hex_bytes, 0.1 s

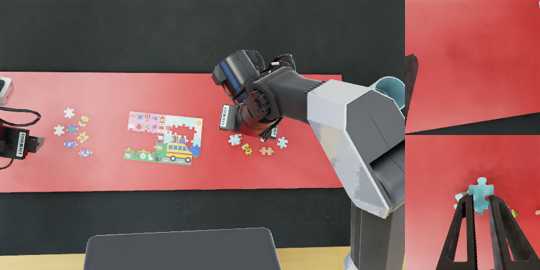R 148 810 173, -1 100 1, 98 1 -18, 13. L -281 769 146, 5 96 27, 99 -1 -16, 95. Camera 852, 8 98 19, 100 -8 0

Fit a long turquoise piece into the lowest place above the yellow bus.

7626C97FB8148087C3E1E800800800800800800000
